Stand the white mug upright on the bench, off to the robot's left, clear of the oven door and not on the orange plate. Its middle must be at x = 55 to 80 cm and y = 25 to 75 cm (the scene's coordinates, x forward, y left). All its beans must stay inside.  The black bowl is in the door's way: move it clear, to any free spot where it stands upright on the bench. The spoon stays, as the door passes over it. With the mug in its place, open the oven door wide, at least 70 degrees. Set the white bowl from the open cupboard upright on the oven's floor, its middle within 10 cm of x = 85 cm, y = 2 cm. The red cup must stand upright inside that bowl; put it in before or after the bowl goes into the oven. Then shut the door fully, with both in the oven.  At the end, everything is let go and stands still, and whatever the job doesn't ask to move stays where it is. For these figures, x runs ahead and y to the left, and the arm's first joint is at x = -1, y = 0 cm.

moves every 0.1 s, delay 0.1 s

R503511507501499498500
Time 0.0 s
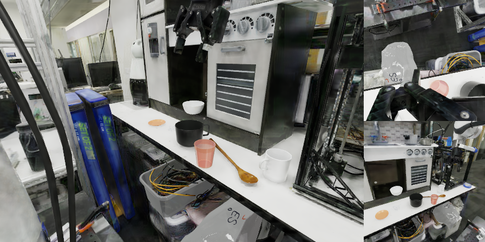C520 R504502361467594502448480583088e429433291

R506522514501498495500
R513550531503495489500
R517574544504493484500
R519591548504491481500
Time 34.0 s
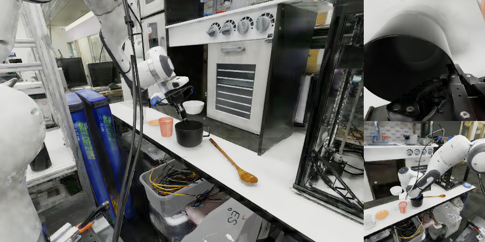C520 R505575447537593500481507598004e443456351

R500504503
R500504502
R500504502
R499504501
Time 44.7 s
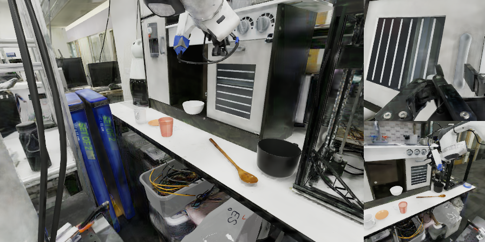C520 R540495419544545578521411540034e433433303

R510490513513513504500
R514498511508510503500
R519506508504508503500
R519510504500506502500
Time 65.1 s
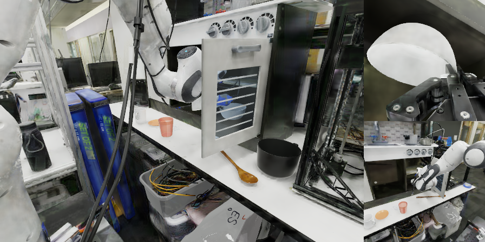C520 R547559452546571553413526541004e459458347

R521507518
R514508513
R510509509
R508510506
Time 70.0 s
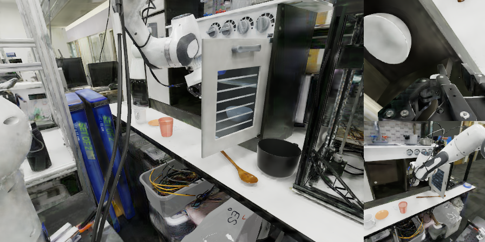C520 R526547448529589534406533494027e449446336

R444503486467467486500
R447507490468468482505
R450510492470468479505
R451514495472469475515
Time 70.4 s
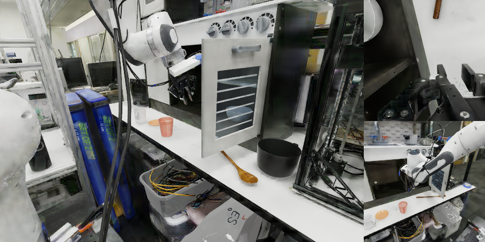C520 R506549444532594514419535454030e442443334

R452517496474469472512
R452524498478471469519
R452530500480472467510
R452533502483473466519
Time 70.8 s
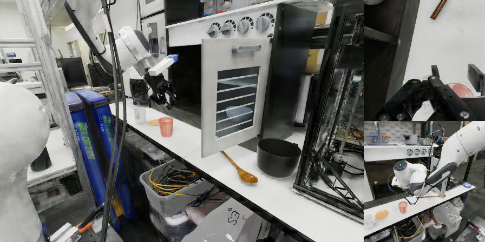C520 R489553444554584504449537422048e434444337

R452534504484473466510
R454532506485473466518
R455531507486474467510
R463527510487475468522
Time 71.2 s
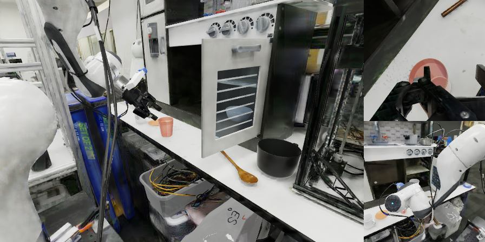C520 R472563444577563509485532406068e424448344

R470525512487475470513
R486524517487474469515
R498523520486472467506
R512519520488476472500
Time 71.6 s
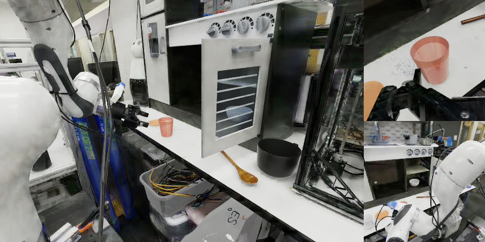C520 R463570446589540523518516403087e415455351

R520515519490481478500
R519508515494488486500
R513502512497493492500
R505499510499495496500
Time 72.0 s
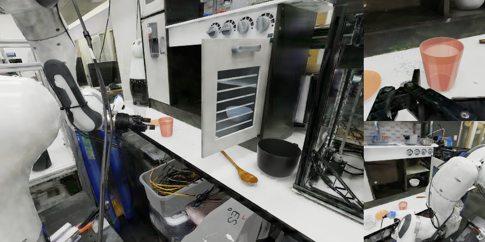C520 R468575449590524535536501407088e412461356

R499499509499496497500
R498500508499496498500
R498500508499497498500
R498500508499497498500
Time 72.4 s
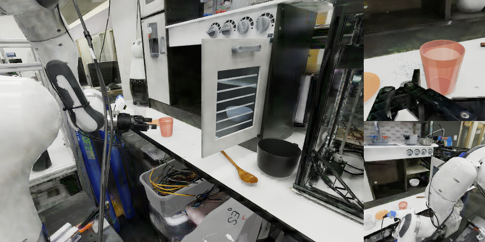C520 R469574449590523536537501407088e412462356

R498501506499497498500
R499502505
R500503503
R500503501
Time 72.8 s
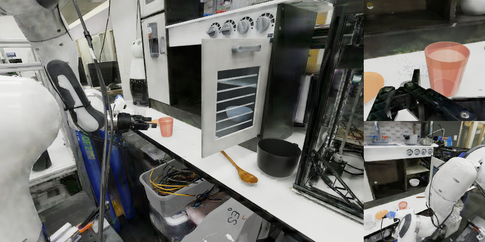C520 R468574451590522538539499408088e412462356

R500503501
hold
hold
hold
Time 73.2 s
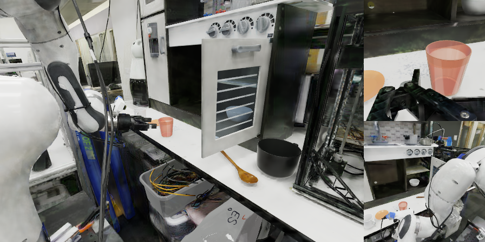C520 R468574451590521539540499408088e412462357

hold
hold
hold
hold
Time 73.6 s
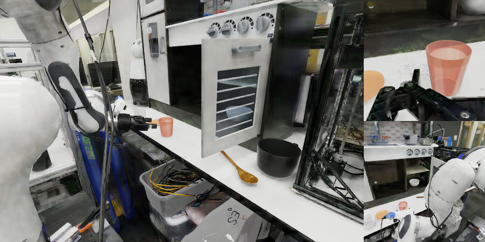C520 R468575451590522538539499408088e412463357

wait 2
R510501504
R521504509
R533507514
R541511517
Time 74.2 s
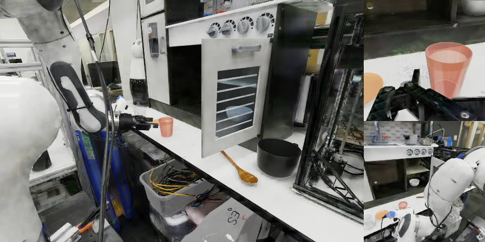C520 R471574452590521538539499408088e414463358

R536513517
R528513515
R515511512
R506508509
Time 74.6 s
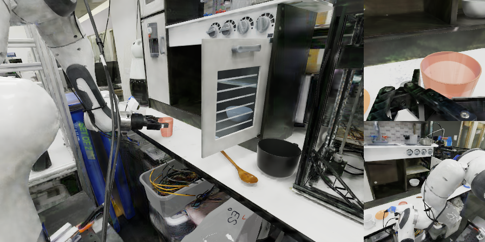C520 R482576455591520537538499408088e418466361

R501507507
R500505505
R500505504500499502460
R500505503500499502460
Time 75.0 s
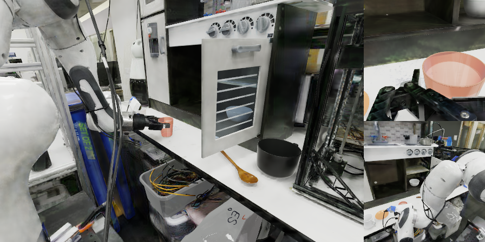C520 R483577456591520537538499408086e418467362

R500505503500499502460
R500505503500499502460
R500505502500499502460
R499505501500499502460
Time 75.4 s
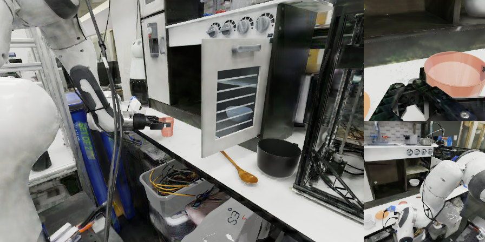C520 R484576457590521537538499408073e418467362

R498505500500499501460
R497505500
R497505499
R497505499
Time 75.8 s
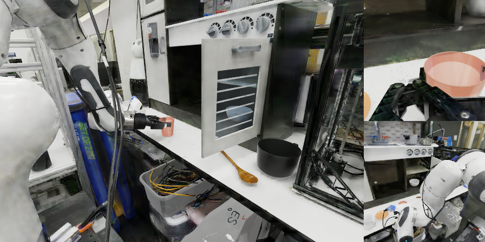C520 R484577458590521538539499408073e418467362

R498505499
R495489497
R493474495
R489453492
R488431488
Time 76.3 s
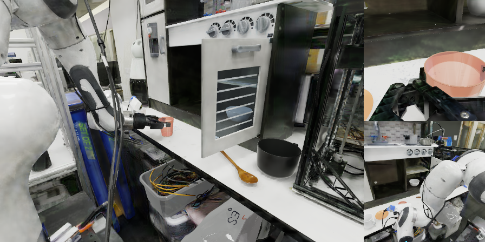C520 R482576458590522539540500408073e418466361

R492433485
R497444482
R502462480498503500490
R504477480498503499490
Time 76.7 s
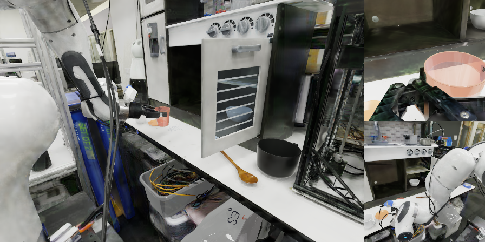C520 R479563459589522541542502409073e418459355

R504484483498503499490
R504486485498503499490
R504484487498503499490
R504483488499503499490
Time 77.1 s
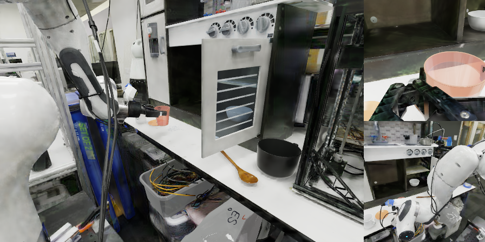C520 R479562458589522541542501409073e418457353

R504484489499503499490
R503487491
R502491493
R502496496
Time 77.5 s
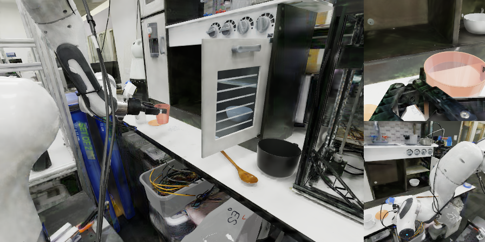C520 R480558456589523539540500408073e419454351

hold
hold
R499502502
R498502503
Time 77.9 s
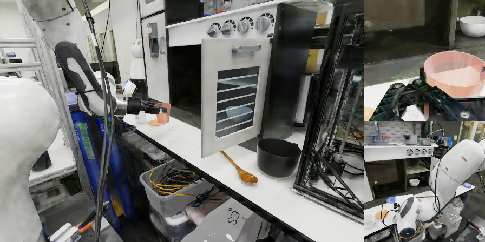C520 R480557454590522538539499408073e419454350

R498502503
R498502503
R499502503
R500502503
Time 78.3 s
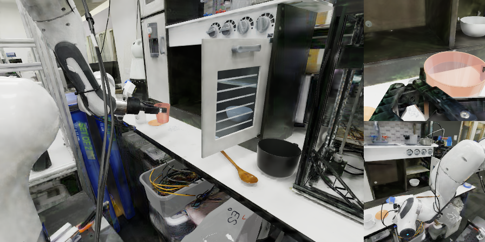C520 R480557454590522538539499408073e419454350

R501502503
R501501503
R501500503
R501500503
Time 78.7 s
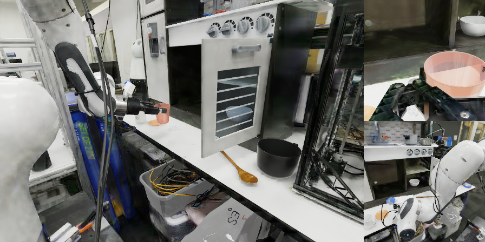C520 R480558454590522538539499408073e419454350

R501500502
hold
hold
hold
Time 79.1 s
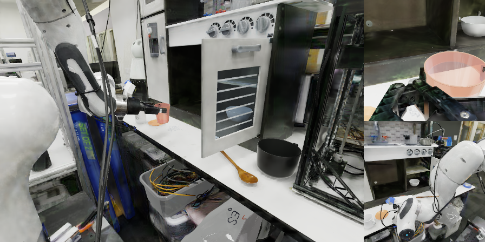C520 R480558455590522538539499408073e419454351

hold
R511496495
R521493491
R547483478500498500490
R569474467500496501490
R585468457500494502490
R592465448500494504490
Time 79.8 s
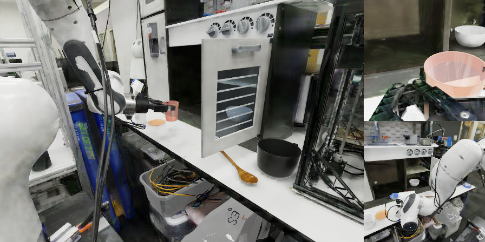C520 R494553452591518537538498408073e423452349

R585467449499494505490
R576470454499494506490
R565478469499494505490
R559484482500494505490
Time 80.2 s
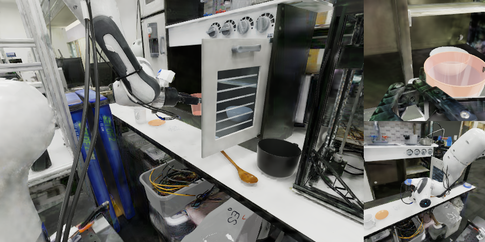C520 R524543439590518539540498408073e434446340

R556493497500494504490
R556498511500495504490
R556504523499495503490
R558509532499496503490
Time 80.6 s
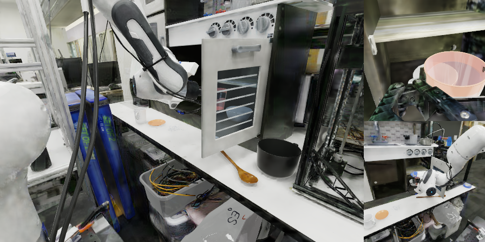C520 R542537436589520541542499409073e441445338

R557515538499496502490
R556519541499496502490
R550526539498496502490
R545531536498495503490
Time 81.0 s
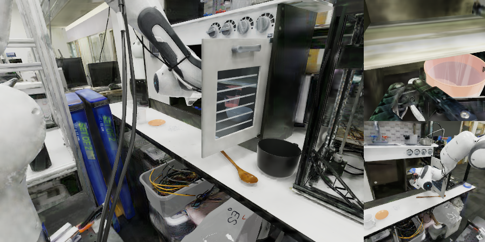C520 R559538444589519541542500409073e447453347

R533539528499496503490
R522543521499496503490
R510540514499496503490
R502533509499496503490
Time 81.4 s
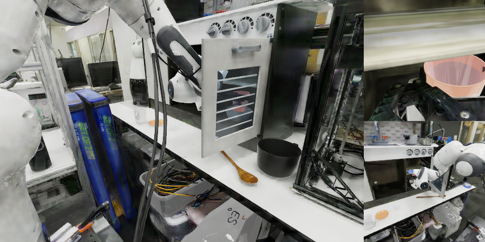C520 R569547450589519541542499409073e453463355

R499523506499496503490
R499515503500496502490
R499509502500497502490
R500507501500497502490
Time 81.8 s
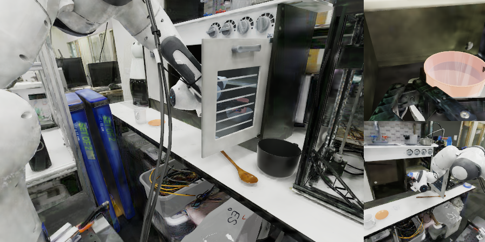C520 R569554451588521542543499410073e455468358

R500505501500497502490
R500504501500497502490
R500504500499497501490
R500504500
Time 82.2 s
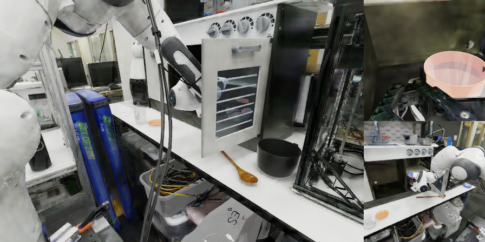C520 R569554452588521542543500410073e455468359

R500504500
R500504500
R500503500
R499502500
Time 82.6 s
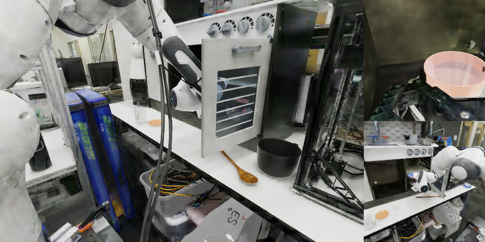C520 R570555452588521544545499411073e456468358

R499501501
R499501501
R499500500
hold
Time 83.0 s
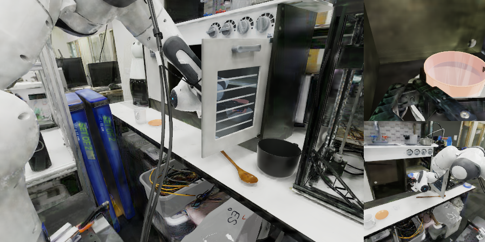C520 R569555452587522544546499411073e456468358

hold
hold
R500500499500501500515
R500500499500501500515
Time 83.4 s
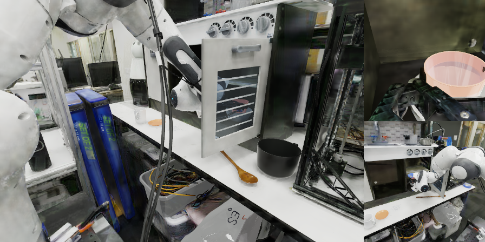C520 R569555452587522544546499411073e456468358

R500500499500501500515
R500500499500501500508
hold
hold
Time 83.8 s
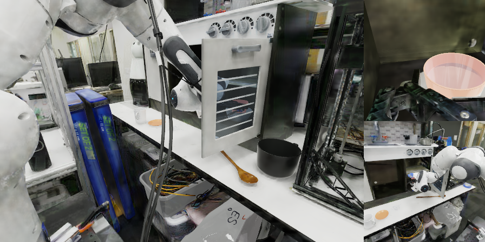C520 R569555452587522544546499411088e456468358

hold
hold
hold
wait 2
R488498494
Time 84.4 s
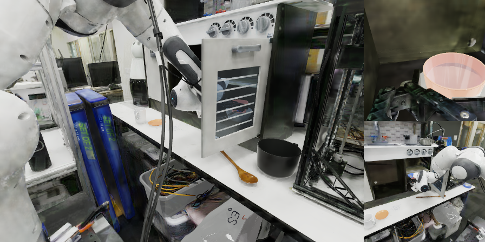C520 R569555452587522544545500411088e456468358

R476496488
R449487475501501503500
R425476461504502506500
R416455456510504515500
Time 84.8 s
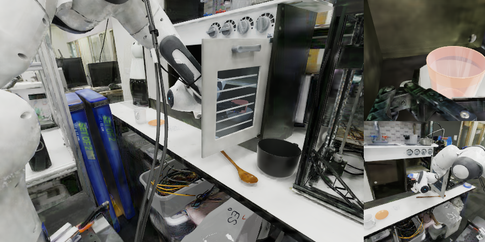C520 R564556451587524544545501411088e453465356

R414438453514507522500
R421426452518509529500
R425422453519509533500
R431425452519508534500
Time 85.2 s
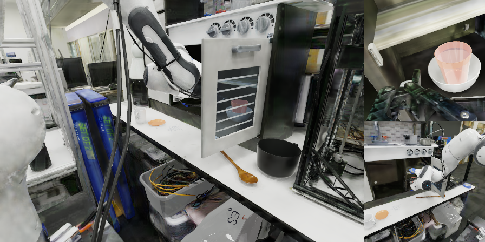C520 R542540444583536542536523410088e444448340

R435431451518507533500
R445439447517506532500
R454446443516506531500
R466452439515506530489
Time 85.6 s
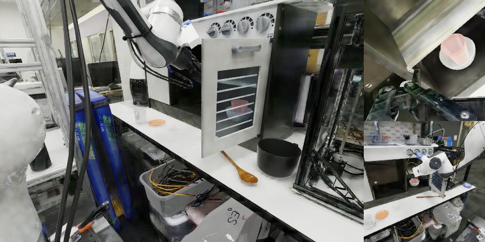C520 R526517435572553545516551415088e440435313

R474455436515506529489
R481458433515505528475
R484461432515505527484
R487460428516504529467
